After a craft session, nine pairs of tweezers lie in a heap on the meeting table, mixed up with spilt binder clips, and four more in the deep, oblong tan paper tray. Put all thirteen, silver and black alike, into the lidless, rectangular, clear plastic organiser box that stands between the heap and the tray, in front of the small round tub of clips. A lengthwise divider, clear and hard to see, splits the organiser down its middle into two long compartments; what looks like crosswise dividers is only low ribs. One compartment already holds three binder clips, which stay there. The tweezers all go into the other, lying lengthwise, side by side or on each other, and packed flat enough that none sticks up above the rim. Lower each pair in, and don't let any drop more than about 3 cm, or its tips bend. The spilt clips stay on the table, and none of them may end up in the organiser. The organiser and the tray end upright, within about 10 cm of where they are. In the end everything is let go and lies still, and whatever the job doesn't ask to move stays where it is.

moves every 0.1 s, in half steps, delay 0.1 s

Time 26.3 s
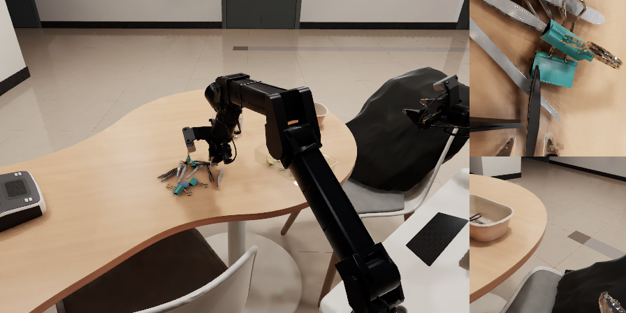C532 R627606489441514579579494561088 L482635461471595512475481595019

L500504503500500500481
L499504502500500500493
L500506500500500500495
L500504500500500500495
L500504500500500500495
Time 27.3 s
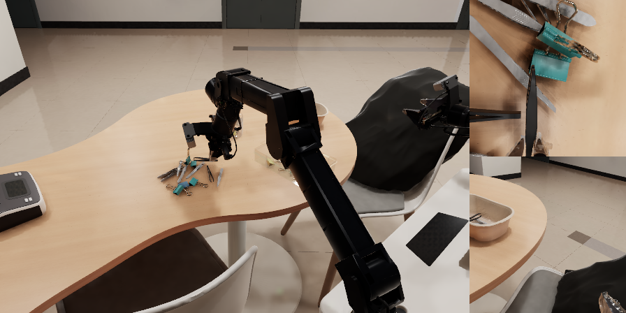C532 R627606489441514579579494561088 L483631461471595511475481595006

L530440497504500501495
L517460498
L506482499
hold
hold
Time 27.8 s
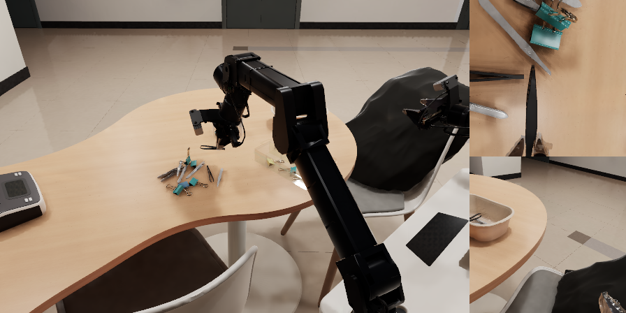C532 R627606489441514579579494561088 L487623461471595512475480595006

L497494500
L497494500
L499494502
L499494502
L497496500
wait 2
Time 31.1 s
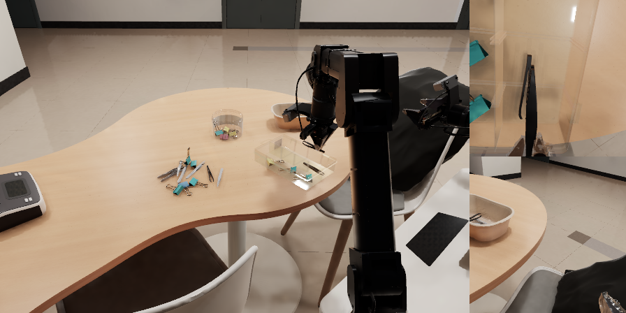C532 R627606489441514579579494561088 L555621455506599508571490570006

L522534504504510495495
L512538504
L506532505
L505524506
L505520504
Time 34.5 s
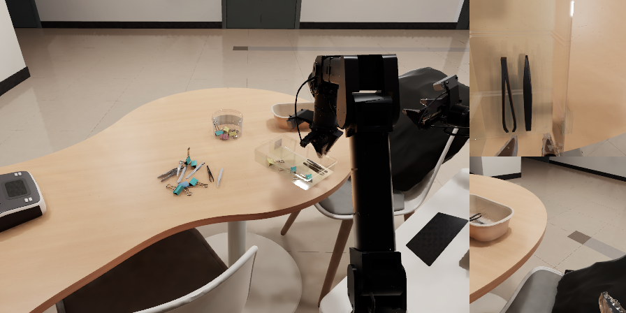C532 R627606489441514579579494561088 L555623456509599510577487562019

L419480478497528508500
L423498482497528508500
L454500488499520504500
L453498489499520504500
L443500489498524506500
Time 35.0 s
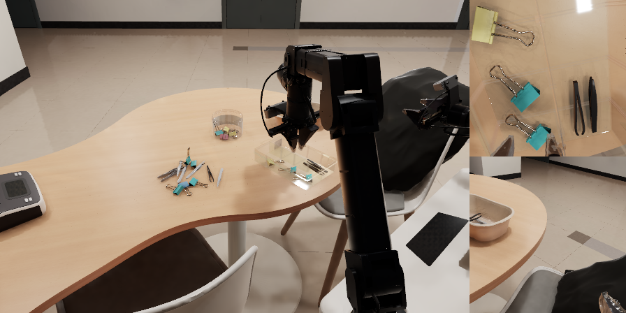C532 R627606489441514579579494561088 L538619453507599508589491545022

L424500487498526506500
L447502490496516505500
L453502489496518505500
L444502490496524505500
L425502486496526505500
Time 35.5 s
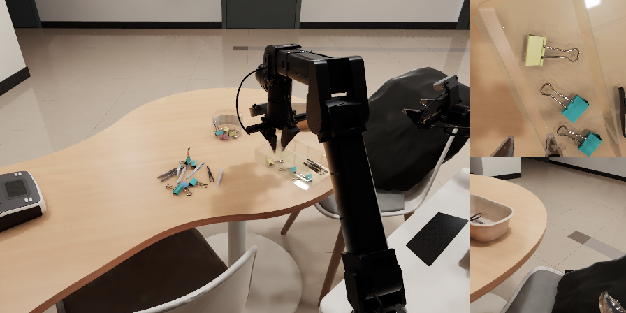C532 R627606489441514579579494561088 L524619452505600507595494530022

L445502486498518503500
L453504486498518503500
L446504492498524503500
L428506488496526505500
L450504487495518504500
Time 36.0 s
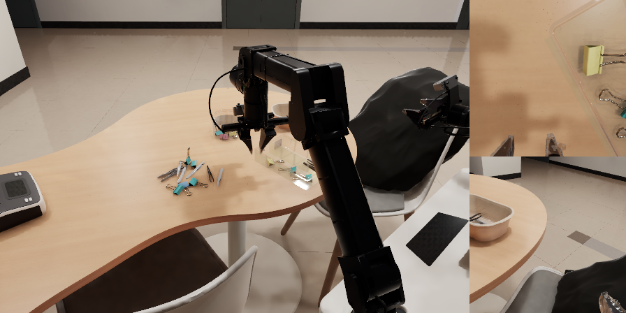C532 R627606489441514579579494561088 L510619451503600506598496517022

L457508487495518504500
L459512491498520503500
L453514489498518503500
L454512488498516503500
L478506493497510500500
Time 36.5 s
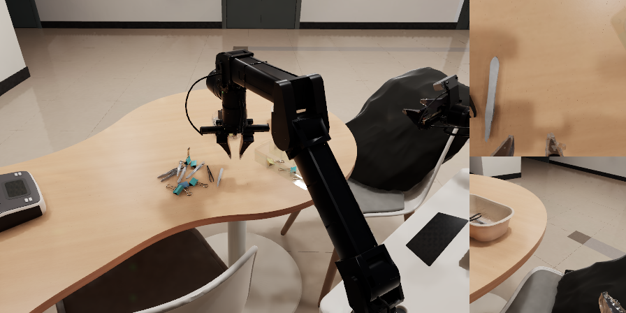C532 R627606489441514579579494561088 L497622449501600505600499504022

L486506495497510500500
L486506495497508500500
L482506494499508502500
L482506491497506500500
L484506495499506502500
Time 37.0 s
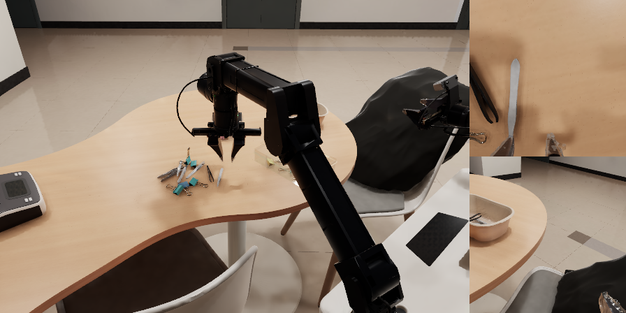C532 R627606489441514579579494561088 L492623448501600505600500496022

L488508493497506500500
L486506495
L488504496497504500500
L495502494
L500502493
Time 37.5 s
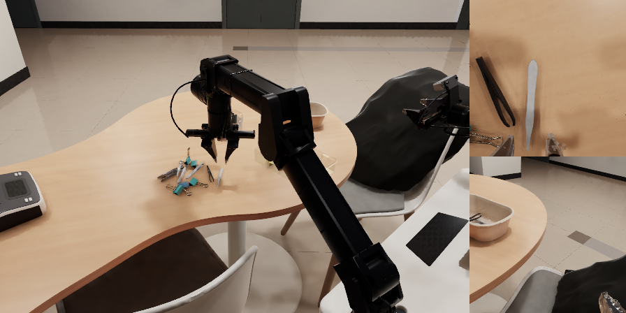C532 R627606489441514579579494561088 L489625448500600504600500493022

L501500496
hold
hold
L502500497
L502502497
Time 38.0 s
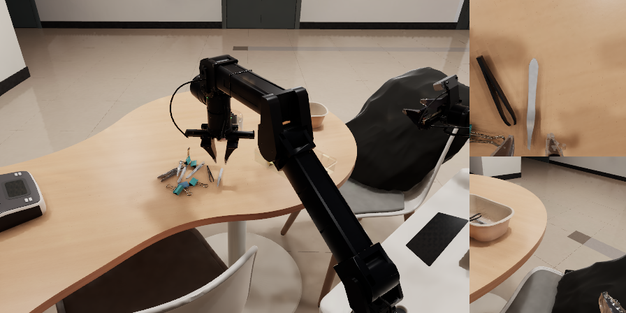C532 R627606489441514579579494561088 L489625448500600504600500493022

L501502496
hold
hold
L499494502
L500494500
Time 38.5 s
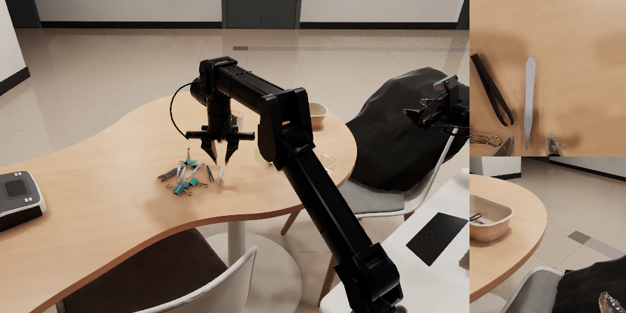C532 R627606489441514579579494561088 L489625447501600503600499493022

L500496500
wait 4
L498520503500502500500
L495544506500506500500
L494550508
L493544510
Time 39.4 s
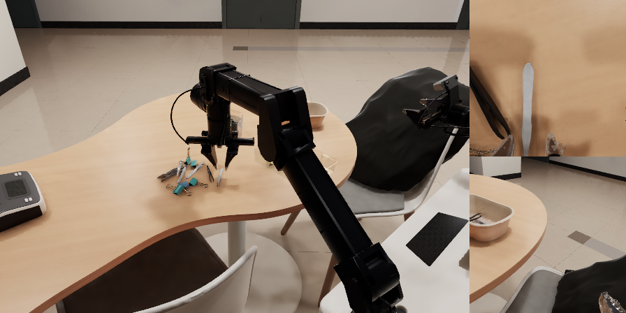C532 R627606489441514579579494561088 L489632447502600502600498490022

L494530508
L494520508
L496508505
L498506503
L498504503502500501479
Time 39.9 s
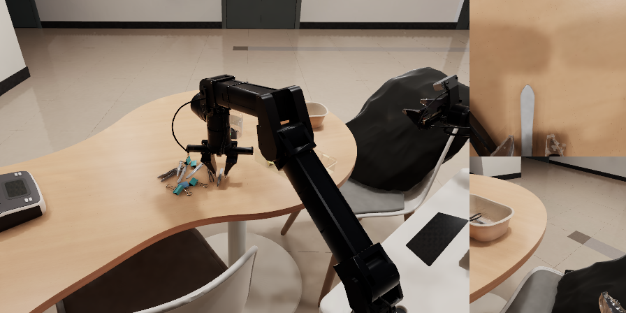C532 R627606489441514579579494561088 L489636448501600503599499490022

L498504503500500500479
L497506500500500500490
L500506500500500500494
L500506500500500500495
L500506500498500499494
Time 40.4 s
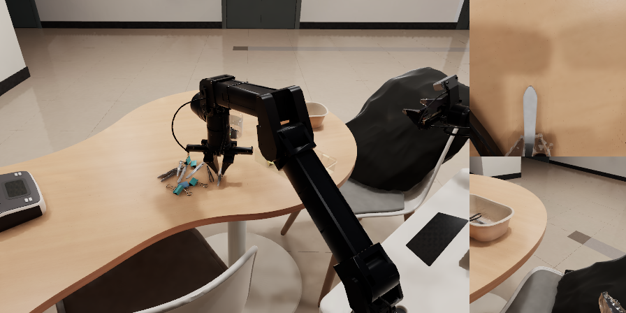C532 R627606489441514579579494561088 L489636449500600504599500490007

L501492498
L501478496
L502460494500500500494
L502450491
L502446491502500501494
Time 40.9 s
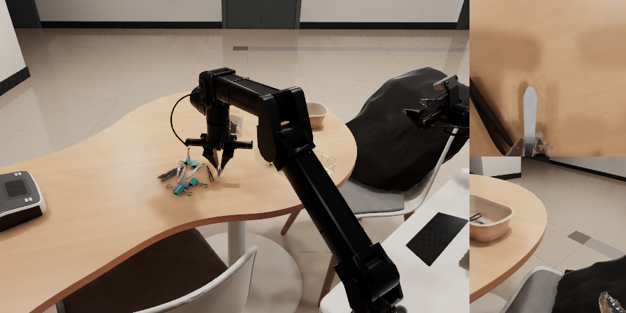C532 R627606489441514579579494561088 L488631449500600504599500490007

L502446491503500502494
L502470491
L501482496
L500494497
hold
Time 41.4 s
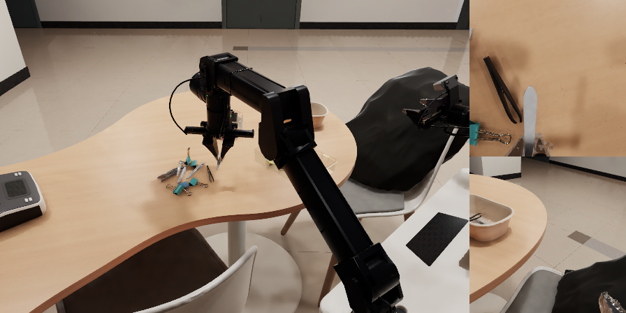C532 R627606489441514579579494561088 L489623448499600506599502490007

hold
L497494500
L497494500
L500496500
hold
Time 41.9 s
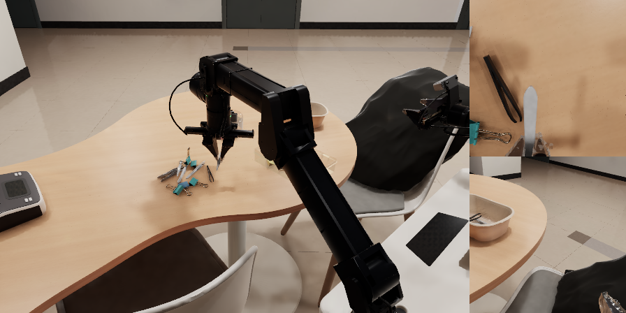C532 R627606489441514579579494561088 L488623448499600505599501490007

hold
L499496502
L499496502
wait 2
L523486515504488501495
L549476528506476499495
L543480526506480499494
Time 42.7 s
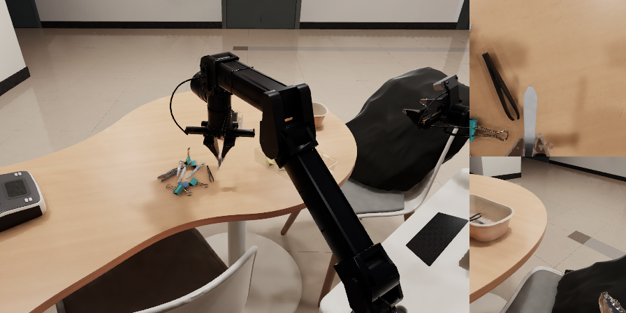C532 R627606489441514579579494561088 L492621449498600507600502496007

L548488526504478498494
L552490527504470498495
L549490528504470498494
L560492533505470496494
L562496535505466496495
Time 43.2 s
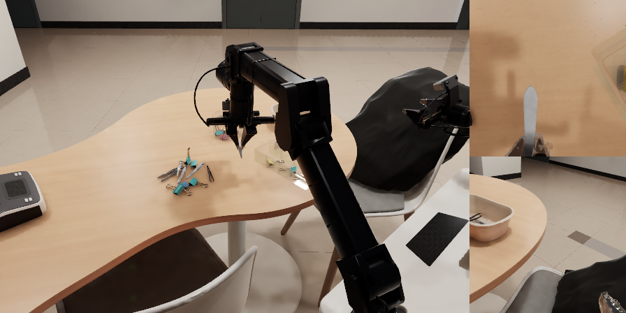C532 R627606489441514579579494561088 L505618456497600509599501514007

L551500529504470498495
L554500531507470498495
L559500535508466499495
L551498532508470499495
L556498532510470497495
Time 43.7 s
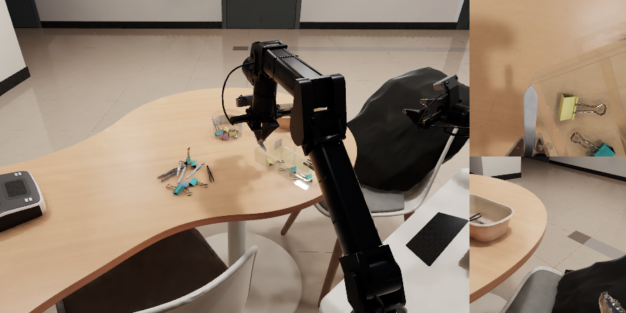C532 R627606489441514579579494561088 L519618464496599513593499536007

L560498533511466496495
L548498529510470497495
L553500533510472497495
L556500535512468497495
L545504530511472496495
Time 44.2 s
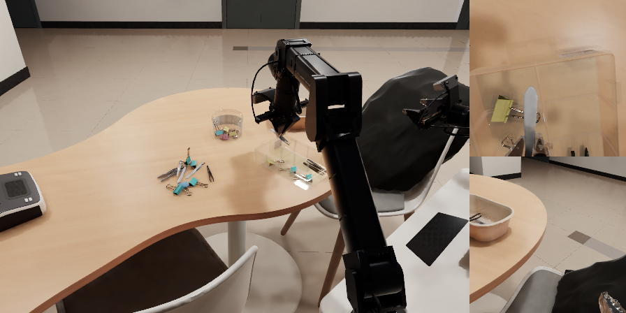C532 R627606489441514579579494561088 L530617470494598519584494554007

L542532524504476495494
L531548521501478496494
L522552517497482498495
L513552510494490498495
L505544504493496500495
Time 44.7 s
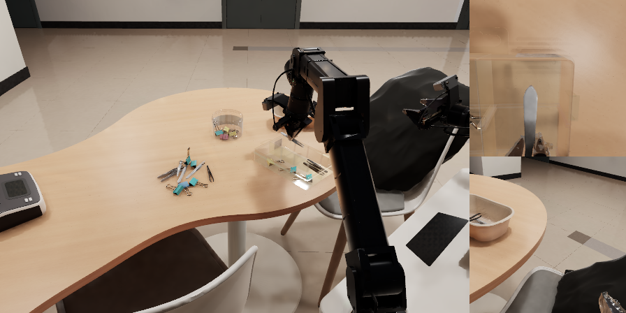C532 R627606489441514579579494561088 L539624475494598520575491566007

L499538502494498501495
L497534500
L496530502496498499495
L498526503
L498524499
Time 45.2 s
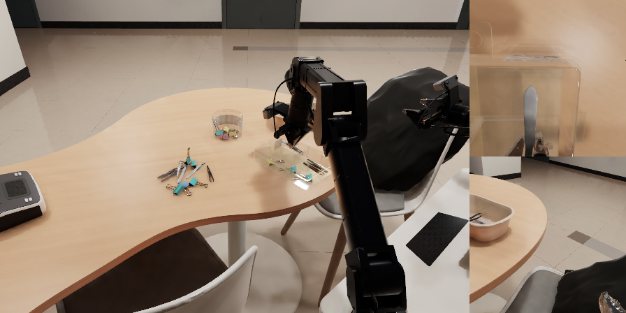C532 R627606489441514579579494561088 L539630475494598517574493566007

L500526497
L500524500
L500518503
L499510502
L499504502
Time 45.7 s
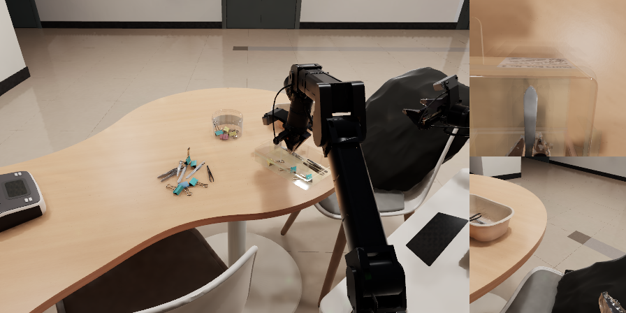C532 R627606489441514579579494561088 L539635475494599516574494566007

hold
hold
L499502502500498500514
L500502500500498500509
L502474497502498501505
L504446495504498501500
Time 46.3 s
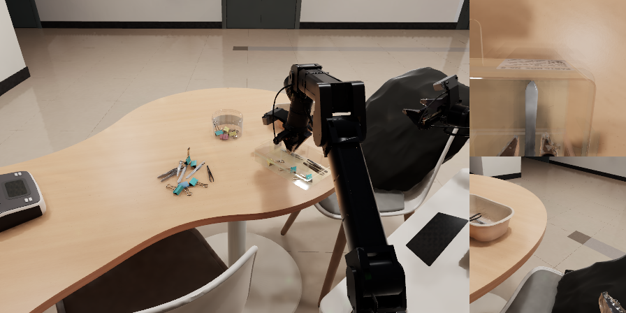C532 R627606489441514579579494561088 L539634475494599516574493567015

L482418484506506502507
L464410475506512505507
L443446466498516503505
L431486462490516503500
L432508461486516502500
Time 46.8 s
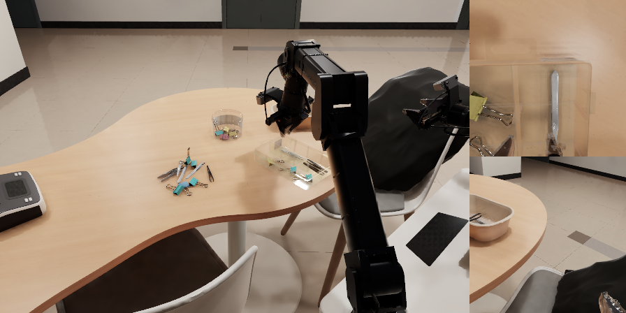C532 R627606489441514579579494561088 L532618471493598520578492562021

L435508463489518502500
L437504467493518502500
L439502468494518501500
L437500470497518500500
L434502467497518500500
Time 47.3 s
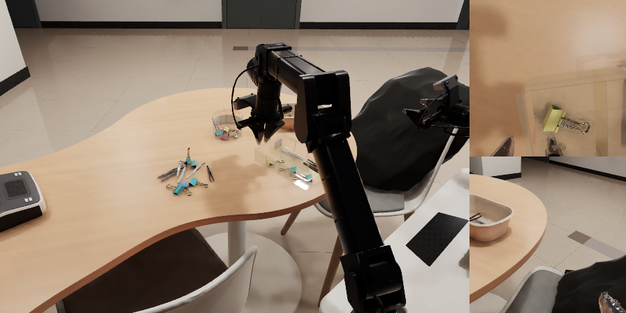C532 R627606489441514579579494561088 L515619463494599514585497553022

L435502470499518502500
L436504471499518502500
L436506471499518502500
L436506471499518502500
L441512472499516502500
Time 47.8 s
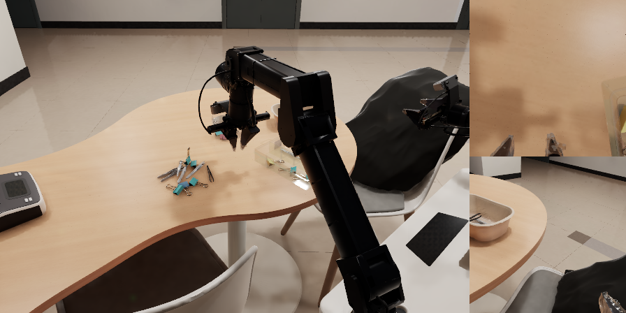C532 R627606489441514579579494561088 L497620454495599514591499542022

L450516477499516502500
L461520482497514500500
L468520489498512499500
L485518493498508499500
L489514494500506497500
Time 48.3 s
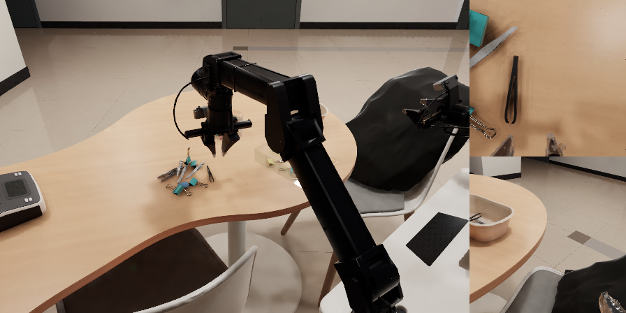C532 R627606489441514579579494561088 L487622450495599513594500535022

L486514495498506499500
L486514495498506499500
L486516492
L488516493498504499500
L488516496
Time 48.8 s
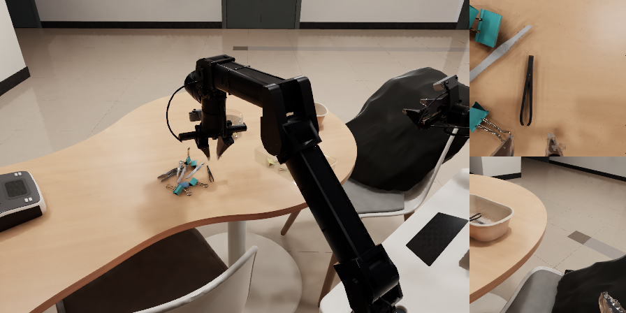C532 R627606489441514579579494561088 L483623448495599513595501532022

L490516497500504497500
L492514497
L496510499
L500510500
L503510502
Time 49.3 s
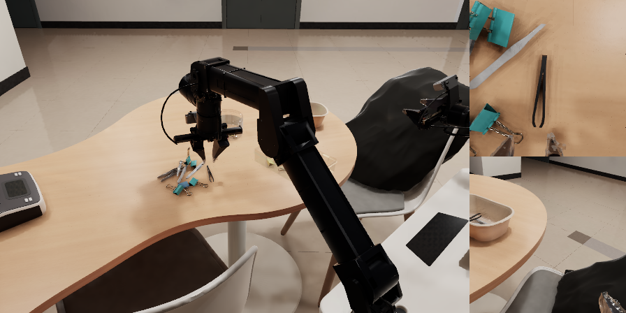C532 R627606489441514579579494561088 L481624447495599513595501531022

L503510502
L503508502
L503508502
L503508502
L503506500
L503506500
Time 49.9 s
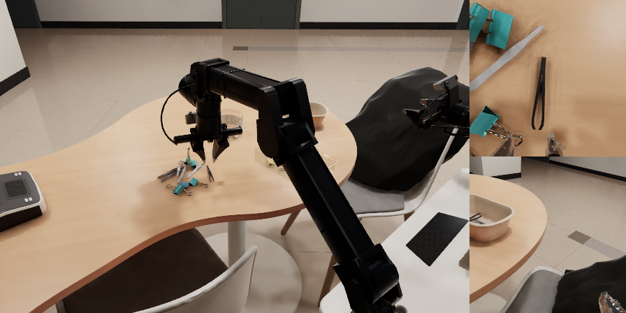C532 R627606489441514579579494561088 L481624447495599514595500530022

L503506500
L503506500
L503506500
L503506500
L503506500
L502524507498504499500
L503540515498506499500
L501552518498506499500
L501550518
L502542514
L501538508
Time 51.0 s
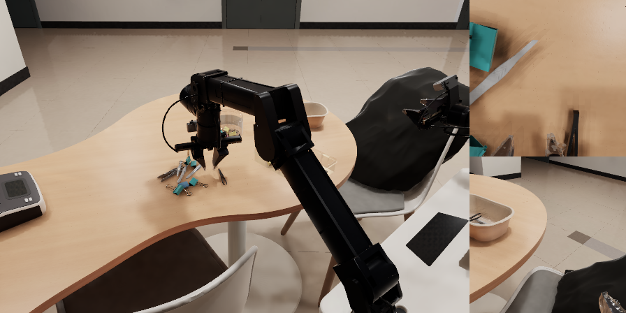C532 R627606489441514579579494561088 L481633450496599513596500528022

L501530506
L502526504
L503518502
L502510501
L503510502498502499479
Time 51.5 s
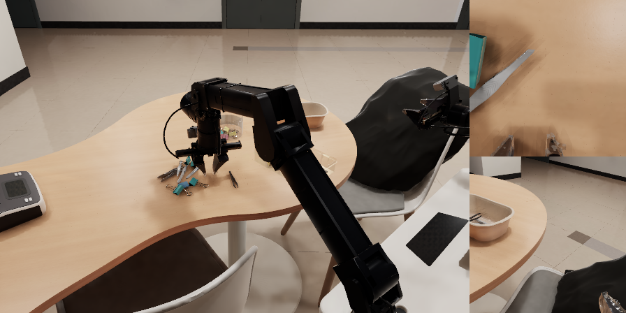C532 R627606489441514579579494561088 L481636451496599513596500528022

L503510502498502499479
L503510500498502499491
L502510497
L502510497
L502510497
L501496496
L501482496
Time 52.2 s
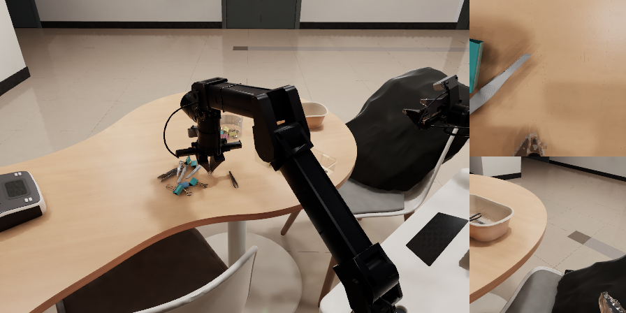C532 R627606489441514579579494561088 L481636451496599514596500527000

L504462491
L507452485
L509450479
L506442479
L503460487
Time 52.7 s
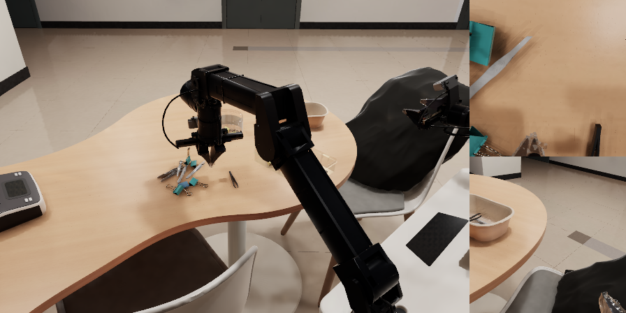C532 R627606489441514579579494561088 L482626449496599513596500526000

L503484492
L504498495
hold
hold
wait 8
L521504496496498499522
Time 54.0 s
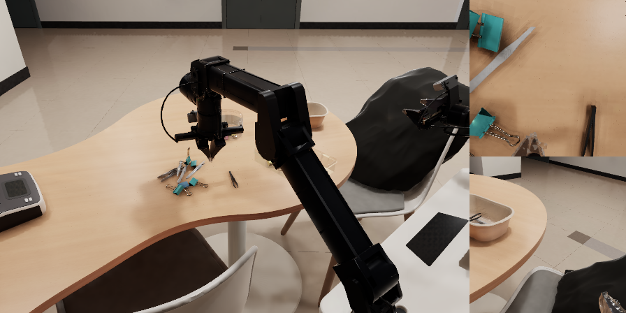C532 R627606489441514579579494561088 L482623448497599513596500526000

L540508490490498497522
L546506492488498499515
L542506492488498499500
L531506489488496499500
L520504490490496500500
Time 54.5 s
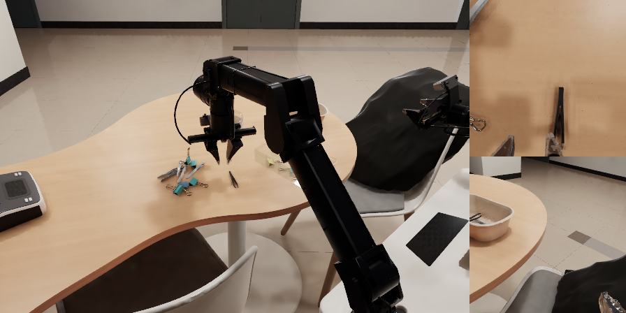C532 R627606489441514579579494561088 L491625446500600505597499526021

L517504491493498500500
L516504492494498501500
L514502495494498501500
L511502498
L512502494494498501500
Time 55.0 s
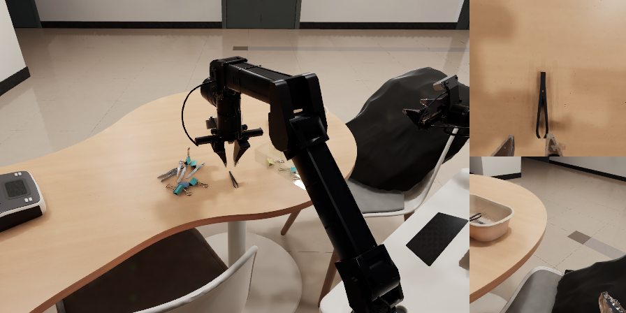C532 R627606489441514579579494561088 L496625445501600500596499527021

L514504495494498501500
L508502496
hold
hold
hold
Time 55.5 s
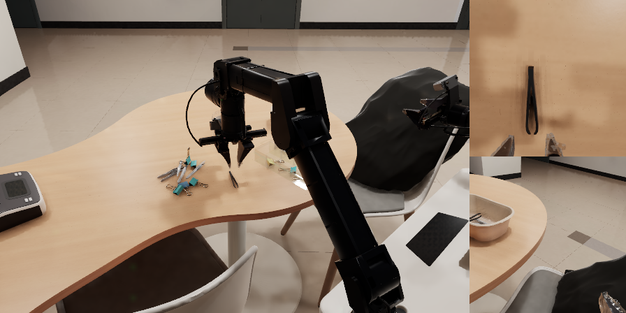C532 R627606489441514579579494561088 L498626444501600498596499527021

hold
hold
hold
hold
hold
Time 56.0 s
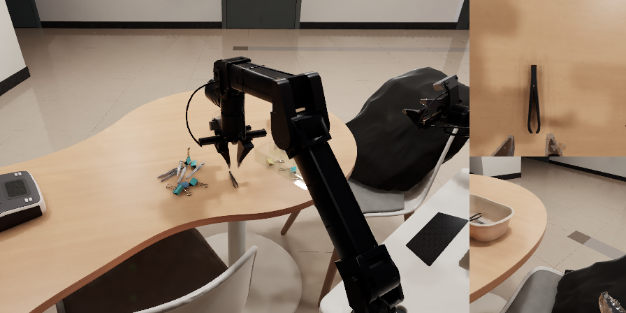C532 R627606489441514579579494561088 L497626444501600498596500528021

L499524502500498500500
L498546503500496500500
L496554505
L495548506502496501500
L497538508
L497530508
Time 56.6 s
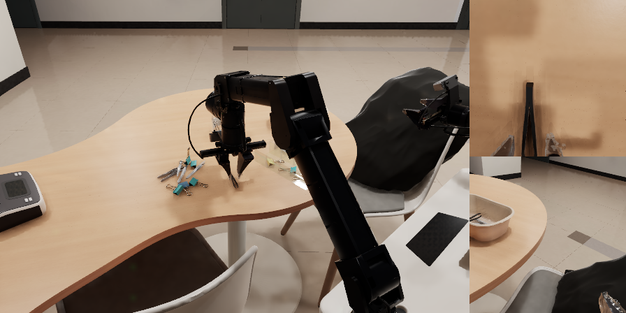C532 R627606489441514579579494561088 L497635444501600497595500530021

L498522503
L499516502
L499512502500500500479
L499510502500500500479
L499508502500500500491
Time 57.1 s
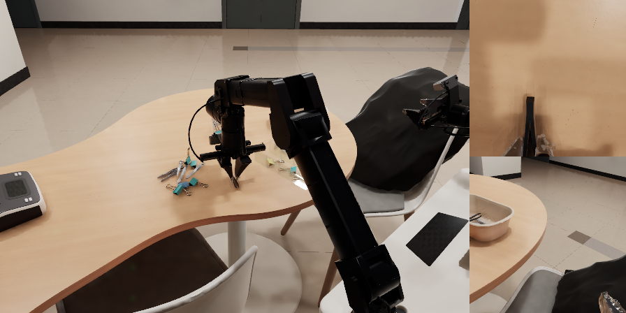C532 R627606489441514579579494561088 L497637444501600498595500530009

L497508500500500500492
L497510500500500500492
L499510502500500500492
L499494502
L499482502
L500462500
L501450498
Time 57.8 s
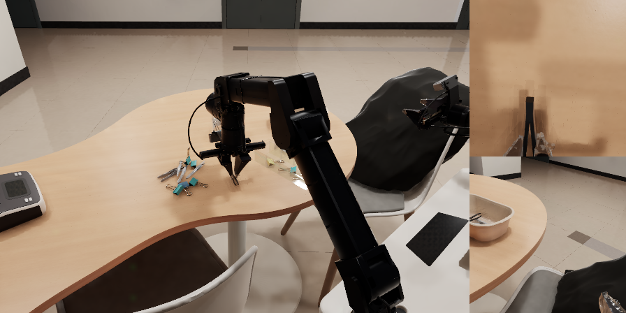C532 R627606489441514579579494561088 L497633445500600499595500530009

L501448496
L502450494
L504474495
L504500495
L502512497
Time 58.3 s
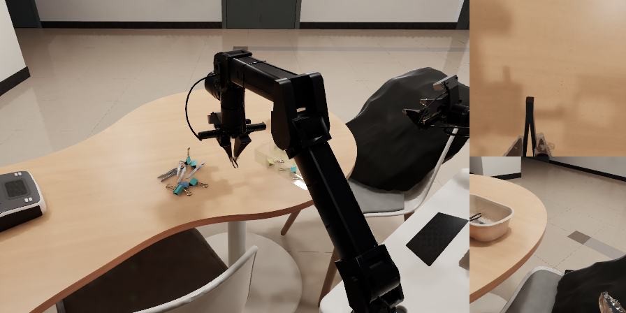C532 R627606489441514579579494561088 L497622445500600499595500530009

L501512498
L501510498
L500510500
L499508502
L499508502
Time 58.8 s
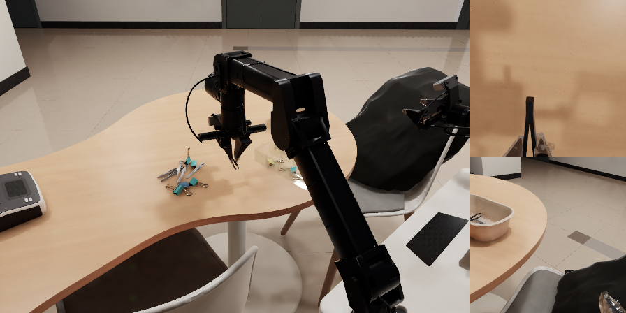C532 R627606489441514579579494561088 L497622444500600499595500530009

L500508500
L500508500
L500508500
L500508500
L500508500
L500508500
L528498506497494500492
L554488511496488502492
L548488509496490502492
L550484510498488503492
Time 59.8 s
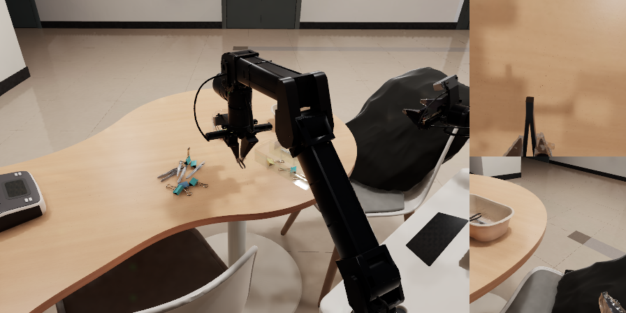C532 R627606489441514579579494561088 L503622446500600497594501534009

L553486510498484503492
L566484513498482503492
L576488515498482503492
L575494514498480506492
L569498512498480506492
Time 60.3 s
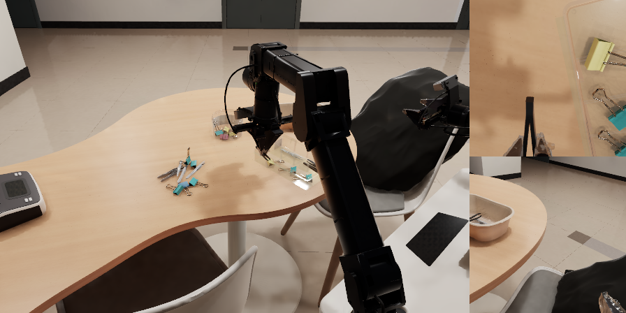C532 R627606489441514579579494561088 L520619450497600494589506546009

L569498515499480504492
L570496513501480506492
L569498515501480506492
L572500515502482507492
L569502515504480505492
